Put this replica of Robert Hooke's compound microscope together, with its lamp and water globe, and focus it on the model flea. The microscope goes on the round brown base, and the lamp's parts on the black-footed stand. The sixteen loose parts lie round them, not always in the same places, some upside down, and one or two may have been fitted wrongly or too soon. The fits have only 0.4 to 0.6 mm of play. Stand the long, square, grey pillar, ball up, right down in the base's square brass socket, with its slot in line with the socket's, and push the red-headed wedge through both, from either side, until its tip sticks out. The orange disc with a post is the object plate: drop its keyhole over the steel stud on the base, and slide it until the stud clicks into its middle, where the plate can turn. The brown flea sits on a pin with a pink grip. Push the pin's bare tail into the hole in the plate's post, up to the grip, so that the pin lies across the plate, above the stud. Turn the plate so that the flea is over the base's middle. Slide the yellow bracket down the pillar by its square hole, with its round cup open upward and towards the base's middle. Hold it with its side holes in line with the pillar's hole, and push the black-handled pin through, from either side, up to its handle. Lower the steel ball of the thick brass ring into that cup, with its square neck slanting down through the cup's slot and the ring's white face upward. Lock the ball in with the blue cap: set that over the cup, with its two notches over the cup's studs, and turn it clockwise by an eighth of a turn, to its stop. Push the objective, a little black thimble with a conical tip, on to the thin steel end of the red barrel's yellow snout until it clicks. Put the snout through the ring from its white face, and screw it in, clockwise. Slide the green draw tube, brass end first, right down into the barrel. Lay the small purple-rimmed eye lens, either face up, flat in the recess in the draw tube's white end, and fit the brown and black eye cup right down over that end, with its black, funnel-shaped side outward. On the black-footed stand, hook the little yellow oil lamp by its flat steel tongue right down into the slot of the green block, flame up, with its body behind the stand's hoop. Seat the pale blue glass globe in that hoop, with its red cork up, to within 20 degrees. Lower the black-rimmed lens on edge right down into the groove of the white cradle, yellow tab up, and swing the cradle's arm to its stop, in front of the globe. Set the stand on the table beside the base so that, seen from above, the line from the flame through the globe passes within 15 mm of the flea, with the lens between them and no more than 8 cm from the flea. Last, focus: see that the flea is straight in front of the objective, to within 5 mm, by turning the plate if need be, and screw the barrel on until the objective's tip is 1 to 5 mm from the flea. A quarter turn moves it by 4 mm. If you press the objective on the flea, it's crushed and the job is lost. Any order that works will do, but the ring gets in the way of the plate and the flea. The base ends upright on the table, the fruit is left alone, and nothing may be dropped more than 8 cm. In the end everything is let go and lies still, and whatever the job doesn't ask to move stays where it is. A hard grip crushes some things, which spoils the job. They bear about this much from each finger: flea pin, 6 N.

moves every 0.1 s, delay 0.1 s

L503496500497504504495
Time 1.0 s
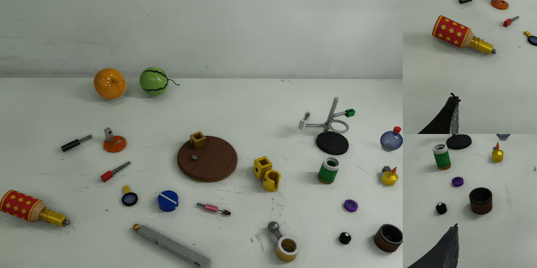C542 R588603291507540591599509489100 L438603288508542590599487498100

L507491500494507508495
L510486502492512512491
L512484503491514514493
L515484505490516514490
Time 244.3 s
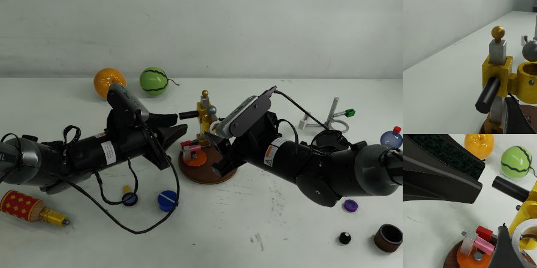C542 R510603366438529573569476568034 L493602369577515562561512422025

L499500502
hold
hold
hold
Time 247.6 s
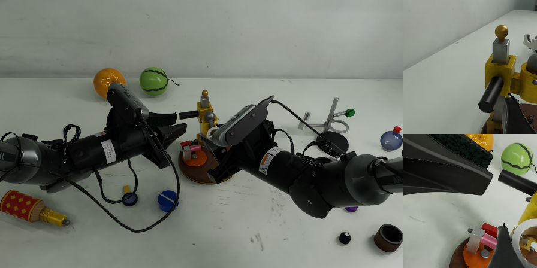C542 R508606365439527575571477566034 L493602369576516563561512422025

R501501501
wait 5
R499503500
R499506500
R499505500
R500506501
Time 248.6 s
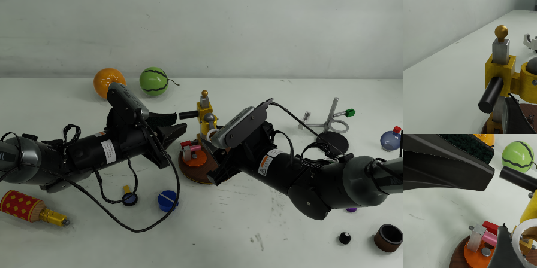C542 R508608365439528575571477566034 L493602369576516563561512422025

R501507501
R501508501
R501506501
R500503500
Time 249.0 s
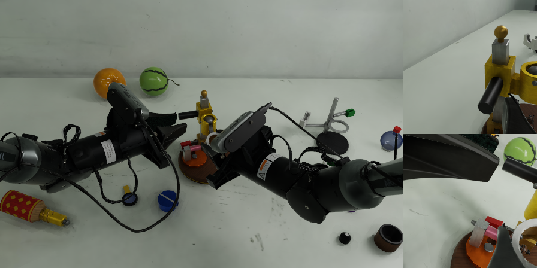C542 R508610365439528574571477567034 L493602369576516563561512422025

hold
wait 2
R500502501506501501490
R498503502513501503490
R499504503519501504490
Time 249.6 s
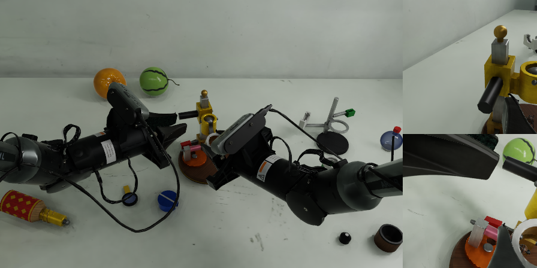C542 R508610366440522576572474564034 L493602369576516563561512422025

R500505503521500505490
R500503501514500503490
R500501500507500502490
hold
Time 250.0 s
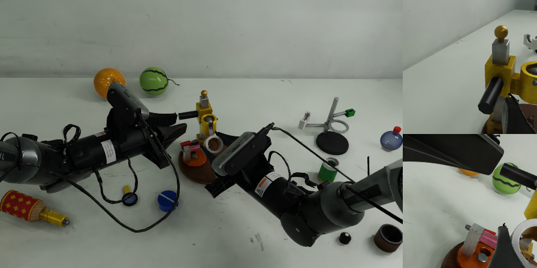C542 R508612367439507579573466560034 L493602369576516563561512422025

hold
hold
hold
R499500500500500500514 L489495492499498500500
R499500500500500500510 L478490483497496500500
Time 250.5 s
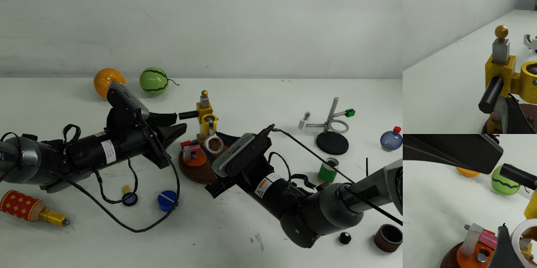C542 R508612367439506579573466559034 L493602369576516563562512422025

R499500500500500500509 L480492484497496500500
R499502499 L478493481496495500500
R500504499 L476494477495494500500
R500504499 L473493475495493500500
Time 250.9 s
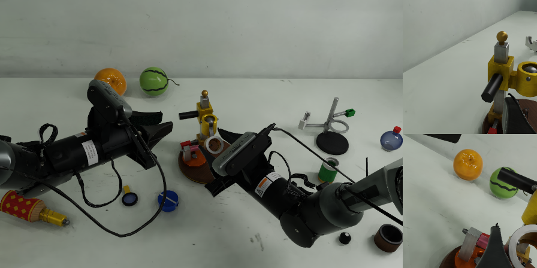C542 R508611367439504579574466559044 L485597363573517566566510425025

R502502497 L470492474494493500500
R504500495 L469491473494492500500
R505499493 L471493474493493500500
R507494488498499499500 L471493473493493501500
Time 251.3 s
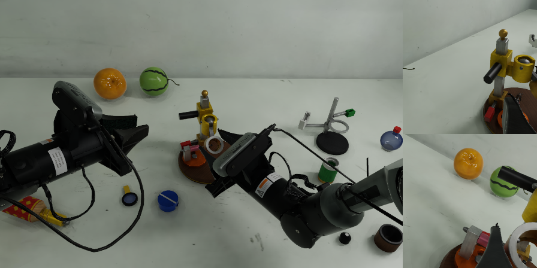C542 R508611366439505579573466559044 L476592356568519571571507430025

R507489484 L470493472493493501500
R507488483498498500500 L471494473494493501500
R497490483494496501506 L471494473493493500500
R488492484491493502506 L470494472493493500500
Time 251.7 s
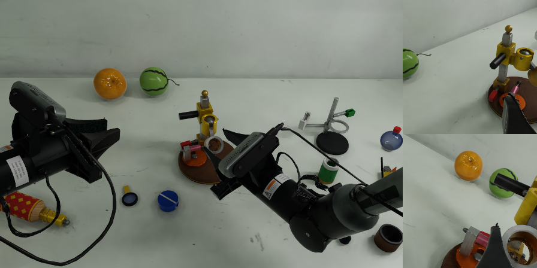C542 R510607363439506579573467560045 L467587347562523575576505436025

R483495485489492502500 L472494474493493500500
R474497483485490501500 L472495473493493501500
R466496482481488500500 L471495472493492501500
R463491482478489499509 L480499479494494500500
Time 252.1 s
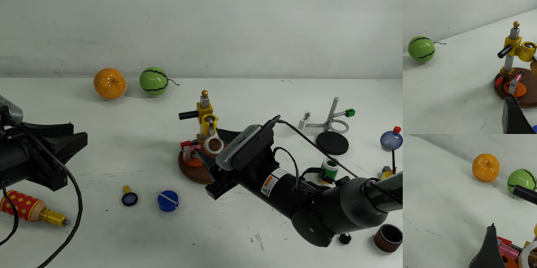C542 R505604359433513573570478568049 L457582339556527579581502442025

R464488481476491497509 L490504488495497500500
R471487484476497495505 L497507496496499499500
R478487488477502492500 L499507498
R485494494479508491500 L499506499
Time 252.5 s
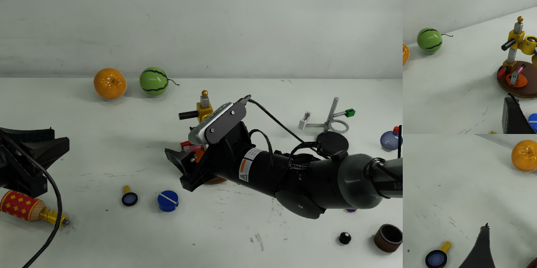C542 R493599353428533561564497577058 L453581335553530579583501444025

R490500499481513490500 L499505499
R492508499482515490500 L499505499
R492512498483516490500 L499504500
R493515493482516491500 L500503500
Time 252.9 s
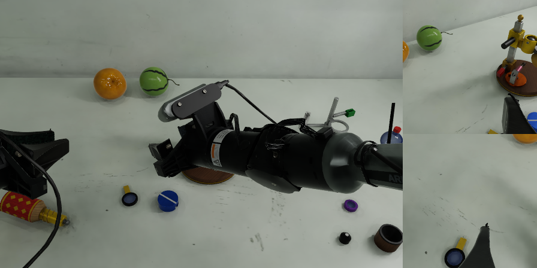C542 R488598353441551563574503567058 L453582335553530579583500445025

R493518489481517491500 L500502500
R495519483481517491500
R495518479481517491500
R497517474481516491500
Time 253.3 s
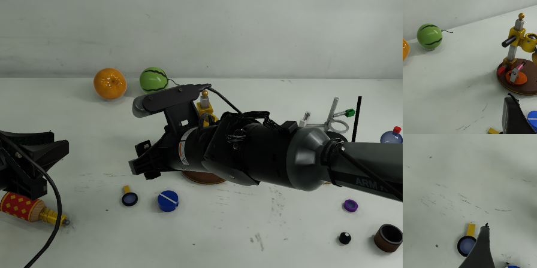C542 R485601349455565561584508554058 L453582335553531579583499445025

R498516471481516490500
R502520472484518490500
R505525475487520491500
R507521485492515493500
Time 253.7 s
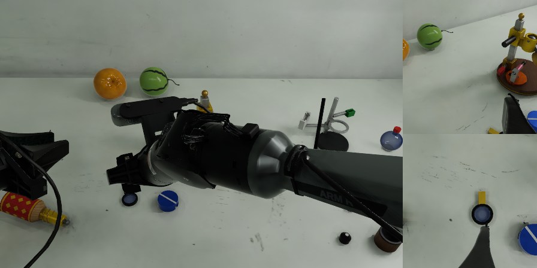C542 R482606339473580554594509534058 L453582335553531579583499445025

R510520492497515493500
R511518497500514493500
R512518499501515494500
R511516498503515494500
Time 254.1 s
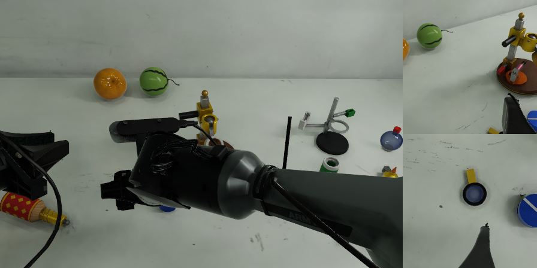C542 R484612336485582554598506519058 L453582335553531579583499445025

R510513499504514495500
R510510500505513495500
R510509501505512496500
R509506502503508496500
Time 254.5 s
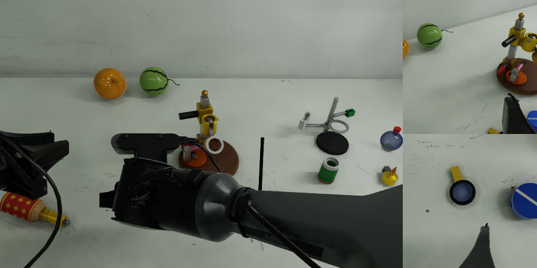C542 R485615335493581558600504507058 L453582335553531579583499445025

R509506502505509496500
R509506501506511496500
R508505501507511497500
R508504501505508497500
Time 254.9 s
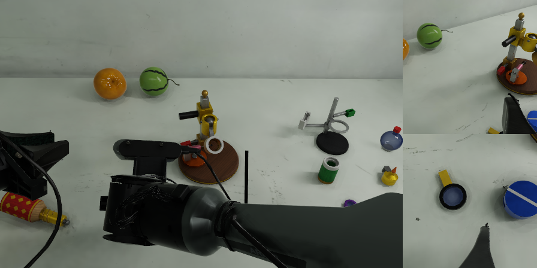C542 R486617335499579562600503498058 L453582335553531579583499445025

R507501502503504497500
R507500503502502496500
R507500503502501496500
R507500503502501496500
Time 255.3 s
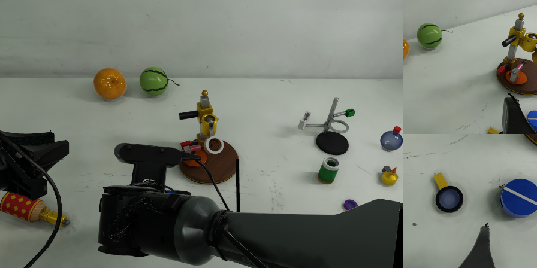C542 R486618335502577564600503494058 L453582335553531579583499445025

R505500502501501497500
R503500501
hold
hold
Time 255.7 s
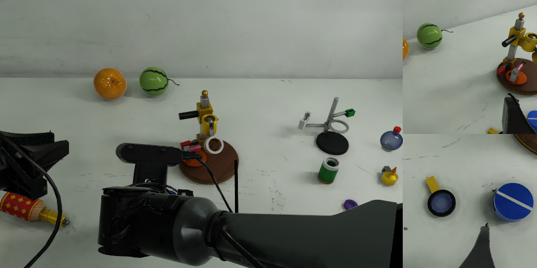C542 R488618335505576564600500493058 L453582335553531579583499445025

hold
hold
R501507507
R502515514
R501520518
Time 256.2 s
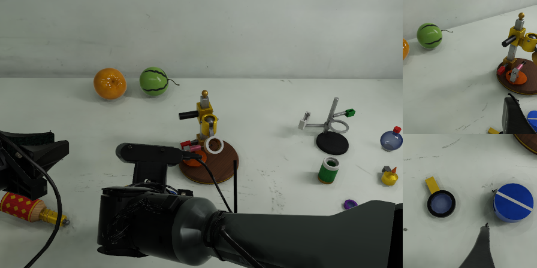C542 R488619336505576564600499493058 L453582335553531579583499445025

R502520520
R500514517
R499511515
R499509513
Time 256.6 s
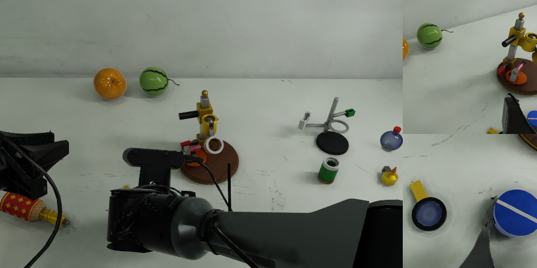C542 R489625340507577564600498492058 L453582335553531579583499445025

R499508512
R499507511
R499505509
R499505509
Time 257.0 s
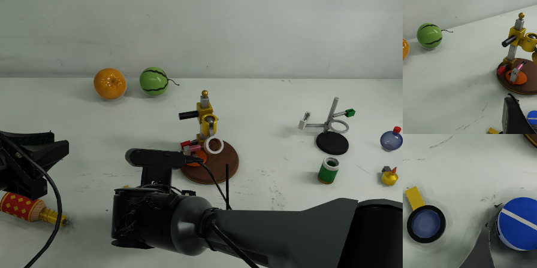C542 R489628343507577564600498492058 L453582335553531579583499445025

R499505509
R499506510
R499504508
R499502506
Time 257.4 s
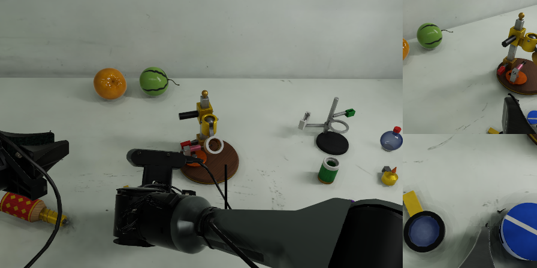C542 R489630345506577564600498492058 L453582335553531579583499445025

R499500504
R499499504
R500499503
R500500502
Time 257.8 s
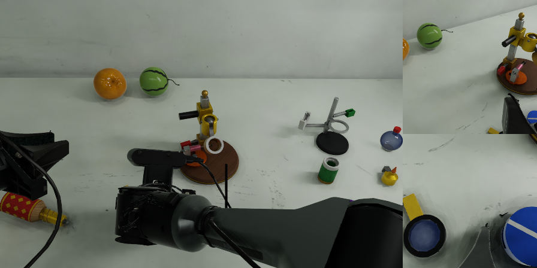C542 R489630345505577564600499493058 L453582335553531579583499445025

hold
hold
hold
R501500500500500500460
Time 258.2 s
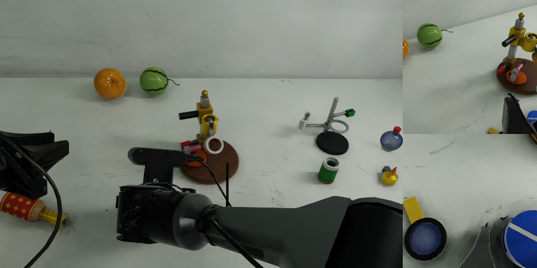C542 R489630346505577564600500493058 L453582335553531579583499445025

R501500500500500500460
R501500500500500500460
R501500500500500500463
R501500499500500500463
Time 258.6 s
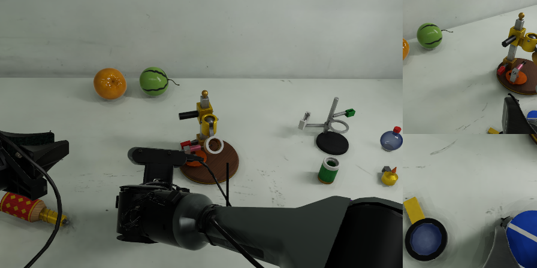C542 R488630346505576564600500493037 L453582335553531579583499445025

R501500499500500500463
hold
hold
hold
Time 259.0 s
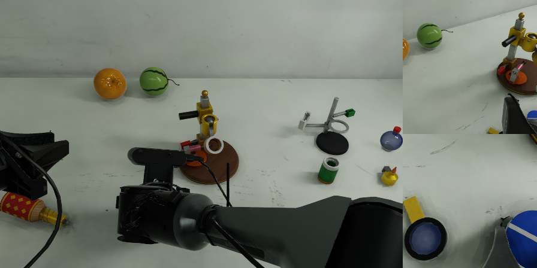C542 R489630346505576564600499494037 L453582335553531579583499445025

hold
R501491501
R501483502
R505469507497498499490
R509458513494497498490
R514448519491492497490
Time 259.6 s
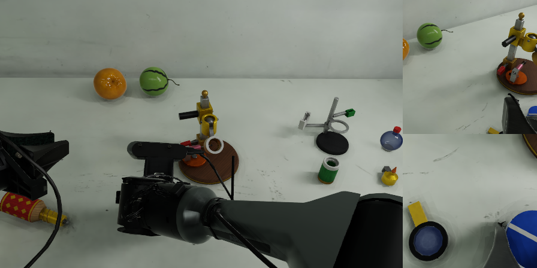C542 R489626347504577563600499496037 L453582335553531579583499445025

R518444521489488496490
R517444518489483498490
R514446514489479499490
R509450510492477501490
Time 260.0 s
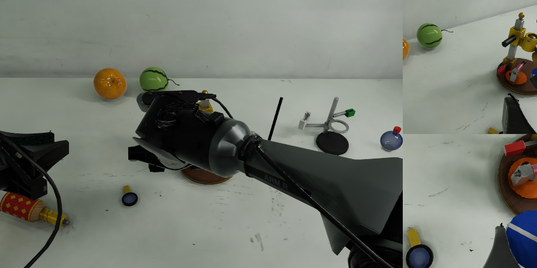C542 R495609355499584555600496508037 L453582335553531579583499445025

R505453507494476502490
R503466507497475504490
R502477508498475504490
R502490512501475505490
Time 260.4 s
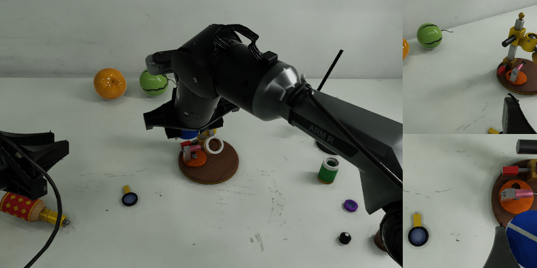C542 R498596359485587546594499533037 L453582335553531579583499445025

R501498516504476506490
R503499521508477508490
R505499523510478508490
R503496517508485507490
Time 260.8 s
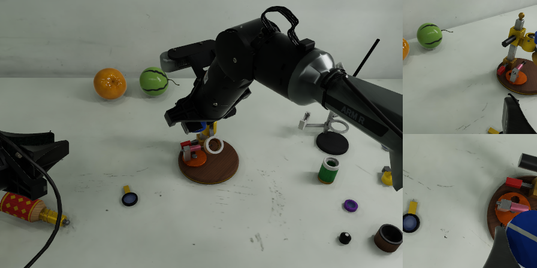C542 R501597364470586542583502556037 L453582335553531579583499445025

R503494516509489506490
R503493514508492506490
R503493514509493505490
R504493513508494505490
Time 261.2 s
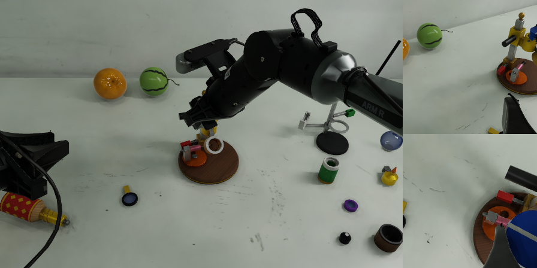C542 R505599369460581543574501567037 L453582335553531579583499445025

R503493511506496504490
R501494508505497504490
R500495507505498504490
R499498507505498504490
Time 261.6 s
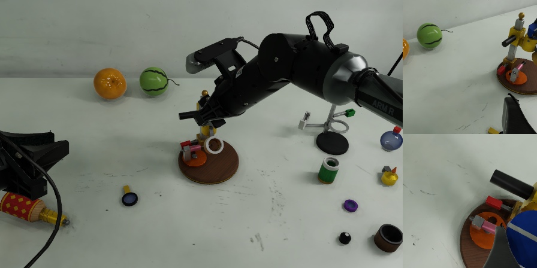C542 R507599371458579545572499569037 L453582335553531579583499445025

R500498507505498503490
R499496506504499503490
R498494505503500503490
R497493504502500503490
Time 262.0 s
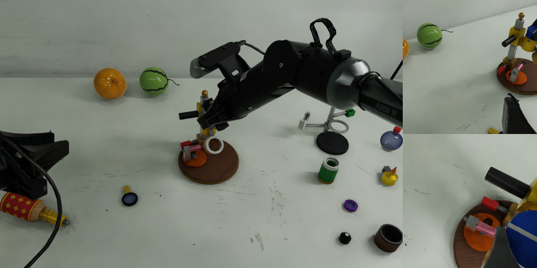C542 R508601373456577546570498571037 L453582335553531579583499445025

R497493503502500503490
R497493503502500503490
R497493503502500503490
R497494502
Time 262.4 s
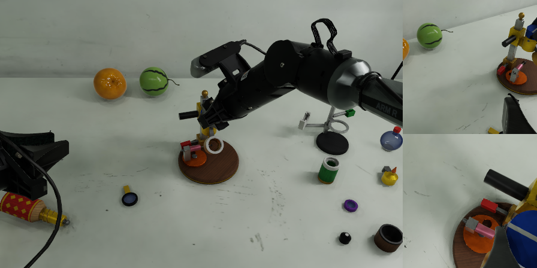C542 R507601373455576547570498571037 L453582335553531579583499445025

R498495501
R499496501
R499498500
hold
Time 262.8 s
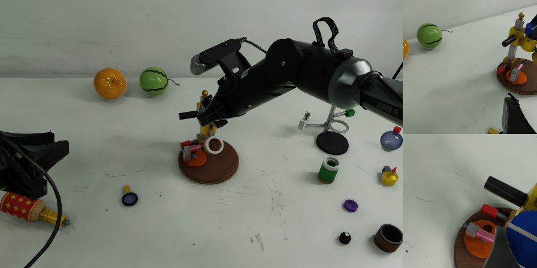C542 R507600373454575548570498571037 L453582335553531579583499445025

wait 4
R500501500
R501503500
R501504500
R501505500
R501505500
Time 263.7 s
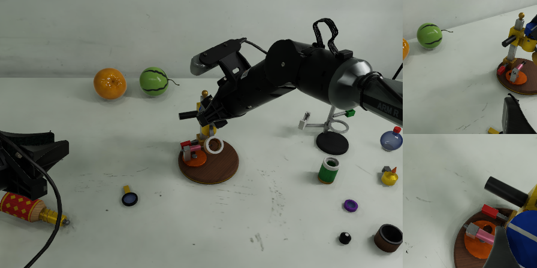C542 R507600373454575548570498571037 L453582335553531579583499445025

R501505501
R501508501
R501510500498500499490
R502509500
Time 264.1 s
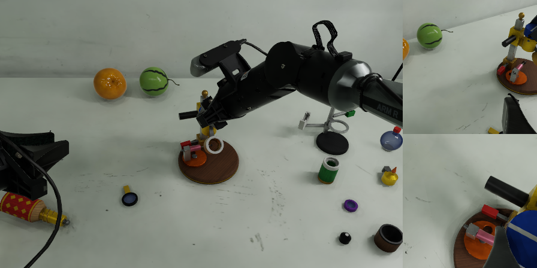C542 R507600374453574548570498571037 L453582335553531579583499445025

R502508500
R502508500
R501508500
R501508500
R501506500
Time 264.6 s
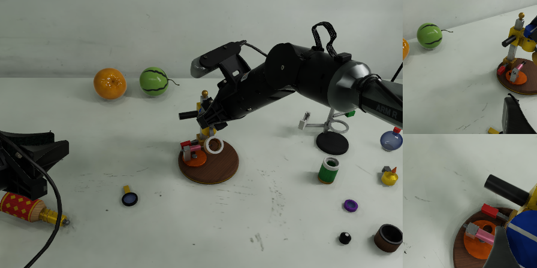C542 R507601374454574548570498571037 L453582335553531579583499445025

R501504499
R500504499
R500503499
R500501500
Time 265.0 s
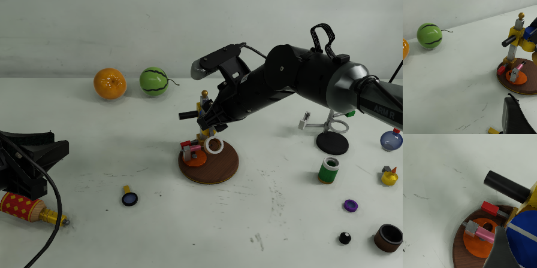C542 R507602374454575547570499571037 L453582335553531579583499445025

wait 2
R500501500501500501490
R500504500
R500504501
R500503500
